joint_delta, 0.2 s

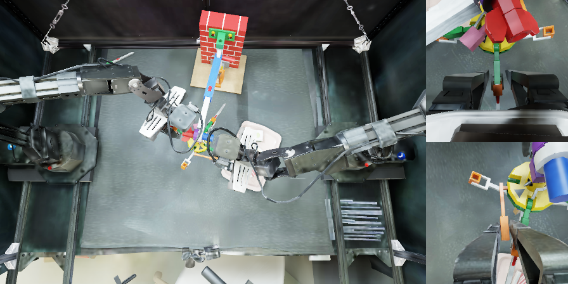R joints 16 -8 26 -39 35 56, -51 -25 216, 17 70 -69, 97 -24 0, 8. L joints 16 -3 17 -27 59 58, 31 71 189, -31 -38 -87, -83 55 5, 21. Camera -165 -10 877, 23 -1 -97, -1 -100 1

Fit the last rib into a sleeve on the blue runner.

R500500500500500500492 L507487499500509500501
